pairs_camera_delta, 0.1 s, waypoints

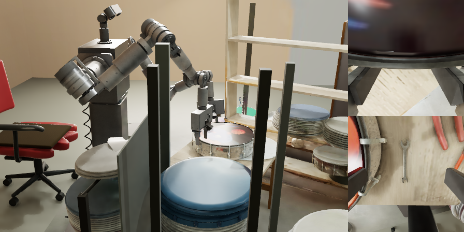R 135 113 1836, 0 94 34, -49 30 -82, 80. L 219 67 2168, 9 99 12, -96 11 -27, 49. Camera 861, 0 -94 -34

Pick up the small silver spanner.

R: position x=+0 y=+0 z=+0 rotation rx=+0.3 ry=+0.4 rz=+0.2 grip=+1 | L: position x=+13 y=+1 z=+6 rotation rx=-1.3 ry=-1.1 rz=+0.1 grip=+31
